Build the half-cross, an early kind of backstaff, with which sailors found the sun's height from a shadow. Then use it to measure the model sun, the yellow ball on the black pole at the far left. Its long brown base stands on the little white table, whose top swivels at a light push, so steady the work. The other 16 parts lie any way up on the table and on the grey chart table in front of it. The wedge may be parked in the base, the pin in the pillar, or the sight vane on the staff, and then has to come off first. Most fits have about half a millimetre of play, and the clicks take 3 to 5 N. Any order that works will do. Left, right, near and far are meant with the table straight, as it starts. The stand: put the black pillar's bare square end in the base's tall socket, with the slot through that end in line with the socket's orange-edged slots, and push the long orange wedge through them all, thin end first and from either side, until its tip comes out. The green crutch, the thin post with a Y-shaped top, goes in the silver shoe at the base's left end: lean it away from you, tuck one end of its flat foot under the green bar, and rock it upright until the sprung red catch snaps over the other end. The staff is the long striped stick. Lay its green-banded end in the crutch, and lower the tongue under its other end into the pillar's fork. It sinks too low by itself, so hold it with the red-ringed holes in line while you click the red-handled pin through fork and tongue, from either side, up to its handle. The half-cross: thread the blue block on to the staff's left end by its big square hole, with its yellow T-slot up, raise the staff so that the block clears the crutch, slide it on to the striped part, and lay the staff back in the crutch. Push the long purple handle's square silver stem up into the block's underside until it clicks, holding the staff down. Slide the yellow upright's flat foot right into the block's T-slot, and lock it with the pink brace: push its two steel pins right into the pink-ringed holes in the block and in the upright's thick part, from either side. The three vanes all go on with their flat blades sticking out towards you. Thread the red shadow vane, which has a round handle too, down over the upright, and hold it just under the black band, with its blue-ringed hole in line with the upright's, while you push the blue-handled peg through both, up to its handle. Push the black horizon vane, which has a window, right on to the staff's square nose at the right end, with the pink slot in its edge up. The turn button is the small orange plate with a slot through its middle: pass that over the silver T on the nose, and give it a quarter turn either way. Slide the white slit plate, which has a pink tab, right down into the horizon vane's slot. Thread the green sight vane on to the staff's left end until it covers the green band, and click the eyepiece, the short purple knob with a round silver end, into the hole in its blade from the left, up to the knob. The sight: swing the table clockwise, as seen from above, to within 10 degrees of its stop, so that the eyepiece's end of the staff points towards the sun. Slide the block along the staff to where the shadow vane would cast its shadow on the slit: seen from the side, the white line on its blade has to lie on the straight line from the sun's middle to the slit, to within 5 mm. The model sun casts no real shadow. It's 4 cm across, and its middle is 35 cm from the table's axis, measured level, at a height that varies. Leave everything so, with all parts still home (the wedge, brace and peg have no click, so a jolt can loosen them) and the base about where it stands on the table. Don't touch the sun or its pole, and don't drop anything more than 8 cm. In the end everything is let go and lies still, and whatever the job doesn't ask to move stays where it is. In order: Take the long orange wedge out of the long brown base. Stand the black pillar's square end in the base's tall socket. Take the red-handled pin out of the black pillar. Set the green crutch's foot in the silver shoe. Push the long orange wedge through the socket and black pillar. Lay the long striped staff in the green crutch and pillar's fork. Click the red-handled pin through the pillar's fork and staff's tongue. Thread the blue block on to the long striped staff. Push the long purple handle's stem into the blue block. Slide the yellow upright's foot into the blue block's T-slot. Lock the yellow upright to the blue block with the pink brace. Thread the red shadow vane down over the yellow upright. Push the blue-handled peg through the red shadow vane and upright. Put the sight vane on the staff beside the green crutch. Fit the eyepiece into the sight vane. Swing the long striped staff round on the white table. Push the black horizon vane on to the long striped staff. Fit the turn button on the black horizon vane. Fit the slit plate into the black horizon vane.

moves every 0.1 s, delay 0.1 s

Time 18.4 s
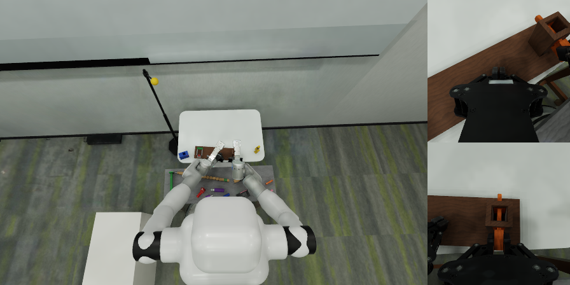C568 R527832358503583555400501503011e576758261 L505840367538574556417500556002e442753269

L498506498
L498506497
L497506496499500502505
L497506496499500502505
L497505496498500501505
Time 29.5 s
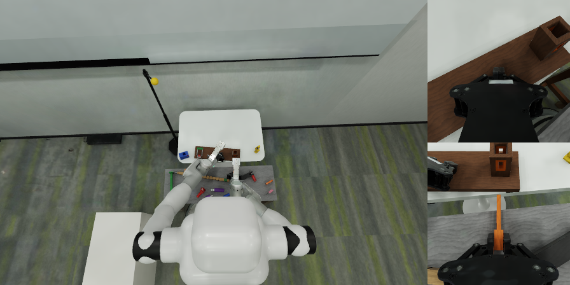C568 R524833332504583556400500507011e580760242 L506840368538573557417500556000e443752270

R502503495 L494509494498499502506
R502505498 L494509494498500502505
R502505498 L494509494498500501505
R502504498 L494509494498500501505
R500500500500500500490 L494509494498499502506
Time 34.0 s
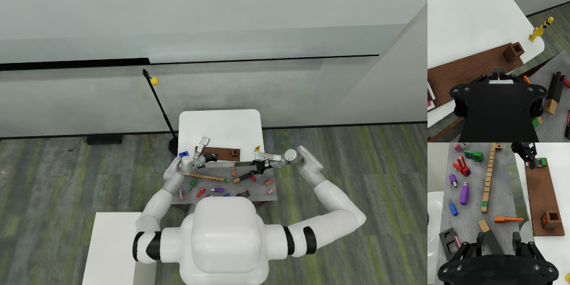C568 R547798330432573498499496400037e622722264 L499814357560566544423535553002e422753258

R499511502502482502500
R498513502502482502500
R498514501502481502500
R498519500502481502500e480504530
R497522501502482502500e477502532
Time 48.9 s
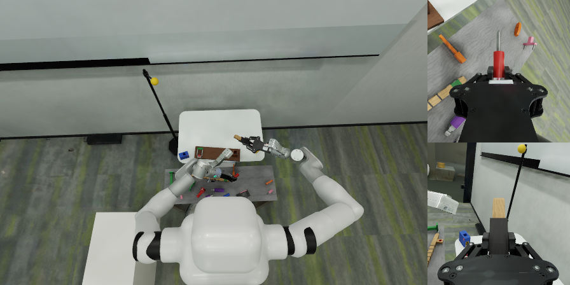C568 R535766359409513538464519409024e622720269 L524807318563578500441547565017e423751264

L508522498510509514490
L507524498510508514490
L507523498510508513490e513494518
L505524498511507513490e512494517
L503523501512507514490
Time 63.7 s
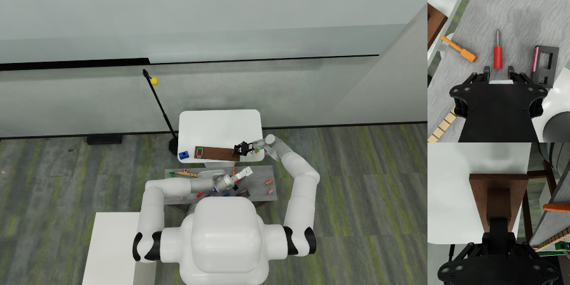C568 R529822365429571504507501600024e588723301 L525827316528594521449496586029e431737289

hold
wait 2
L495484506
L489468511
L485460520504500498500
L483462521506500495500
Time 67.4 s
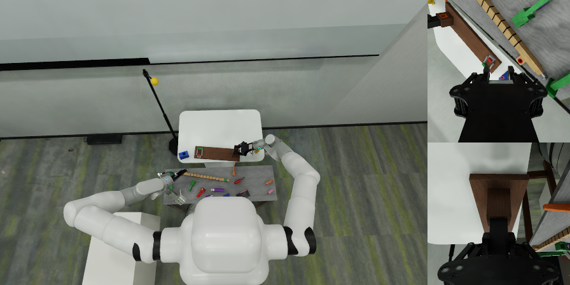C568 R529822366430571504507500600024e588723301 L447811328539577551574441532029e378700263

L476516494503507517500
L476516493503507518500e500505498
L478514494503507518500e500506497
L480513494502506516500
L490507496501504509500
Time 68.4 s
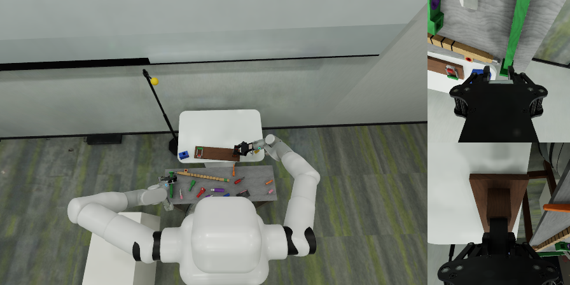C568 R529822366430571504507500600024e588723301 L429822325507584553598484511029e380702266

L493504497501502507500
L494503498501502507500
L496503497501502505500
L497504496500502506500
L495505496500502508500
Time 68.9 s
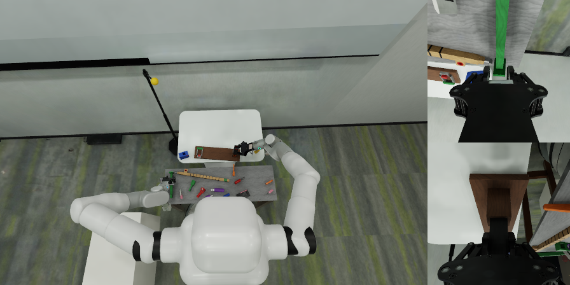C568 R529822366430571504507500600024e588723301 L426823324499584554600496507029e380704266

L498504497500502504500
L499503497e499503496
L499501498
hold
hold
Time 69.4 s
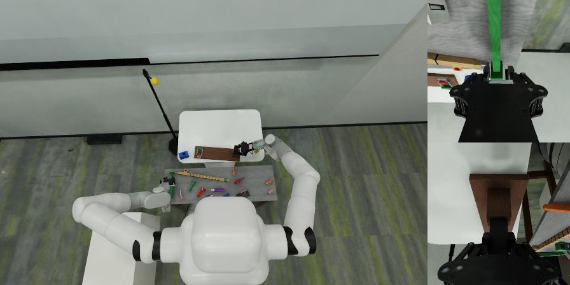C568 R529822366430571504507500600024e588723301 L426824323497584554600500505029e381706267

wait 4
L502507502
L503513503
L503514504
L501509502
L500506503
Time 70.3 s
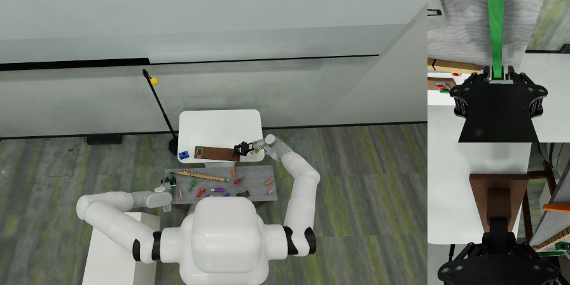C568 R529822366430571504507500600024e588723301 L426828324497584554600500506029e383709269

L500506504
L500507506
L501506505
L500505504
L500506504
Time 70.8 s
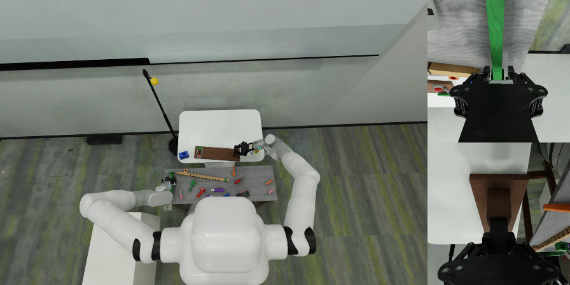C568 R529822366430571504507500600024e588723301 L426831326497584554600500506029e385710270

L500505504
L501502502501500500471
L501500501501500500471
L501500500500500500482
L501500500500500500487
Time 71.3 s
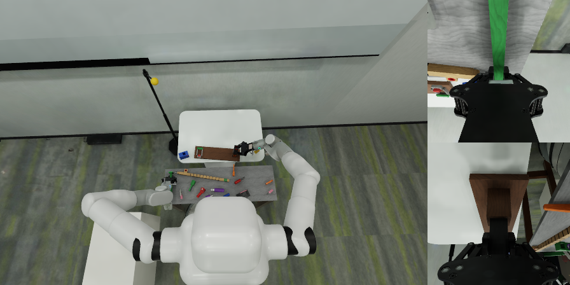C568 R529822366430571504507500600024e588723301 L426832327497584555600500506014e385710271

L501500500500500500487
L501500500500500500487
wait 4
L500487500500498499490
L499473501500496498490
L500471505501491494490
L503477506501486490490
L504481506501484489490
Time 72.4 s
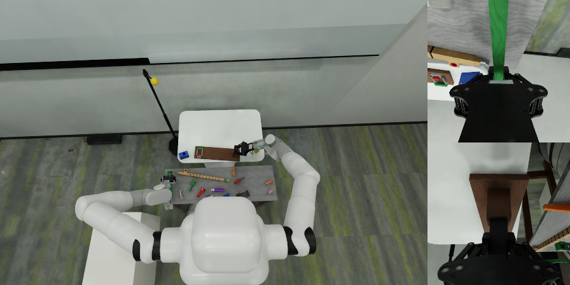C568 R529822366430571504507500600024e588723301 L426823327496584554598493519014e382707267

L505481507501484490490
L506483508501484490490
L506484508500484490490
L507485508500485490490
L508485510501485490490
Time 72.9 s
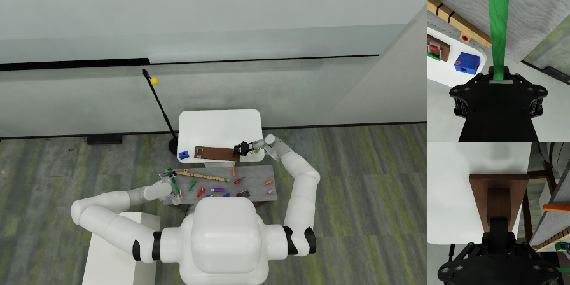C568 R529822366430571504507500600024e588723301 L429815330496585552585476546014e380705265

L509487511501484489490
L510487512501484489490
L511488513500484490490
L513489513500485490490
L513490514501485490490
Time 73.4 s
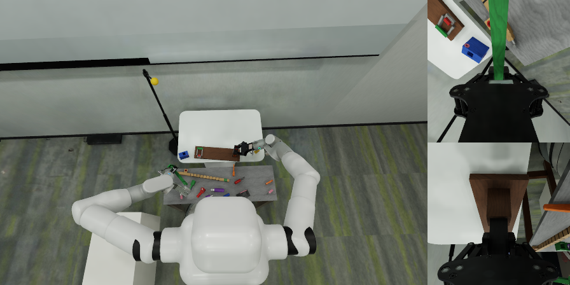C568 R529822366430571504507500600024e588723301 L435810335497586551562462568014e381707265

L512491515501484490490
L512492516501484490490
L512492516501484490490
L513493516500484490490
L513494517501484490490
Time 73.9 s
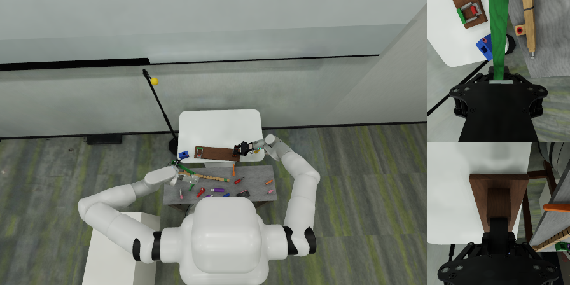C568 R529822366430571504507500600024e588723301 L441806341498587550532453582014e384711268

L513495518501484490490e508516503
L513497516500484490490
L514497517500484489490
L513498517501484490490
L512499517501483490490
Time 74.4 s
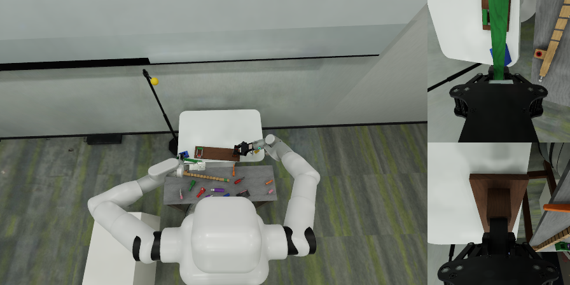C568 R529822366430571504507500600024e588723301 L449804349500586550498450586014e389719271

L513500516500483490490
L513501516500484490490
L513502516500484489490
L511504515500483490490
L510504515500483490490
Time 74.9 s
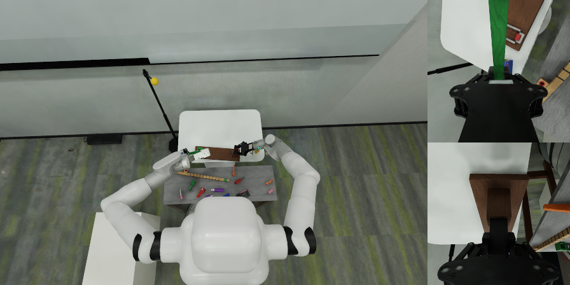C568 R529822366430571504507500600024e588723301 L456805357501586550463453581014e397730271

L512506514500483489490
L510506514500483490490
L510508512499483490490
L509509513499483490490
L508510512499483490490
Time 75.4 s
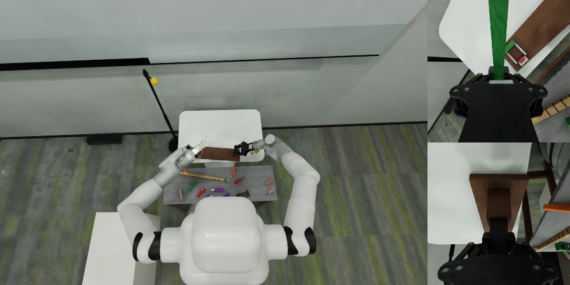C568 R529822366430571504507500600024e588723301 L463808364502586551434463565014e409742269

L507511510500483489490
L506512509500483489490
L506514508499483489490e525514494
L505514508499483490490e525512495
L503515508499483491490
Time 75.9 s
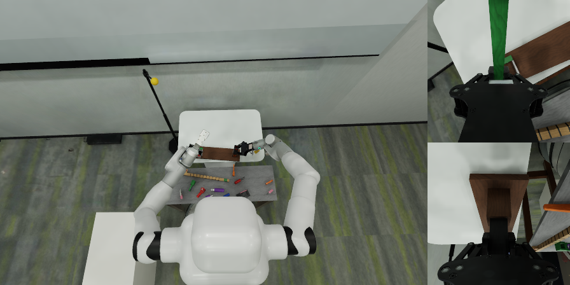C568 R529822366430571504507500600024e588723301 L467813369504586552412478542014e423750266

L504517505499483489490
L502518504499483489490
L500518502499484490490
L500517501499486491490
L498513500499490494490
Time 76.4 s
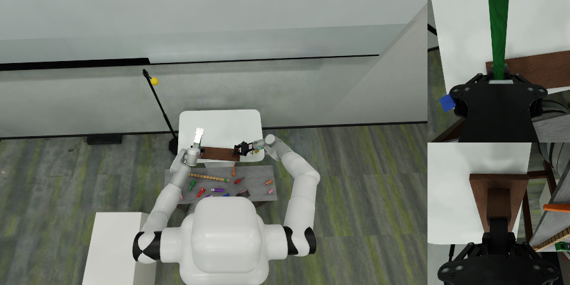C568 R529822366430571504507500600024e588723301 L470821371505585552401496516014e434755263

L498511500500494497490
L498509501500497499490
L498510499499498500490e495498504
L498508501500498499490e494498504
L497507503
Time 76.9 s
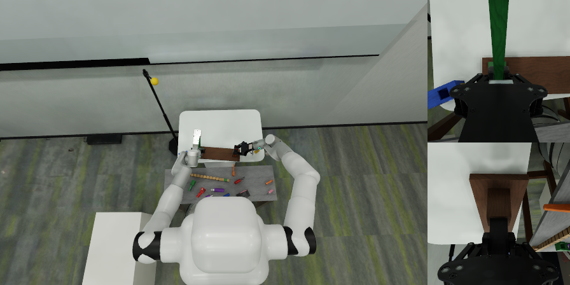C568 R529822366430571504507500600024e588723301 L470825371505585552400500510014e437755263

L499507501500498500490
L499504501
hold
L497500502
L497499502
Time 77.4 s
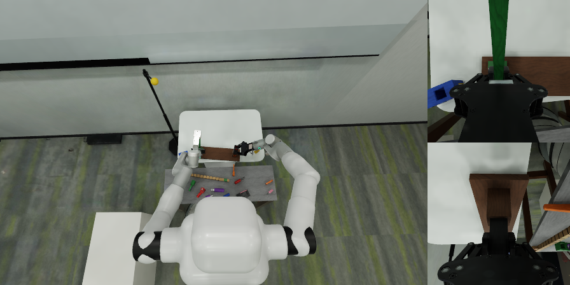C568 R529822366430571504507500600024e588723301 L470827371504585552400500508014e437755263

L498499502
L498499502
L498499502
L498499502
L498499502
L498500501
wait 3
L499502500500501500490
L499504500499503499490
L500505500
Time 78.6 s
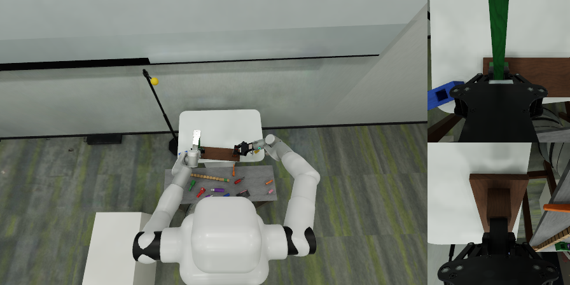C568 R529822366430571504507500600024e588723301 L469828371506585552400501510014e437755264

L500504500
L502504500
L502504500
L502503500
L503504499
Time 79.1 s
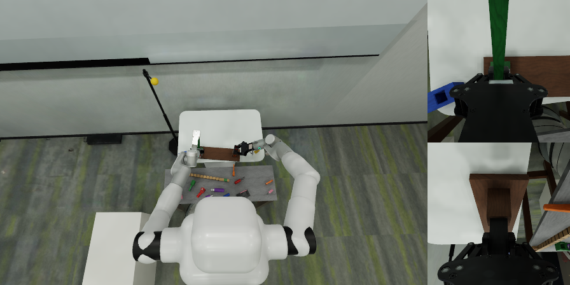C568 R529822366430571504507500600024e588723301 L469830372506585552401501510014e436755264

L503505500
L503508499501500500490
L501507501508500500490
L500505501514500499490e488504485
L500504498517501499490e487505480
